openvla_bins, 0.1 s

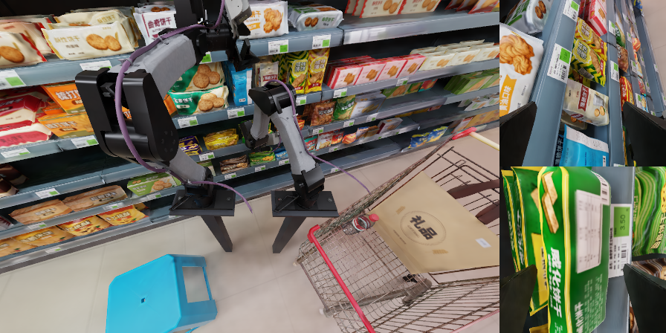R 48 -165 945, 40 -29 87, 18 96 23, 87. L 7 -374 499, 90 -30 30, 32 95 0, 87. Camera 441, -1 -61 -79

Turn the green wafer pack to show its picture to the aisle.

128 127 130 128 128 128 255 128 128 128 128 128 128 255
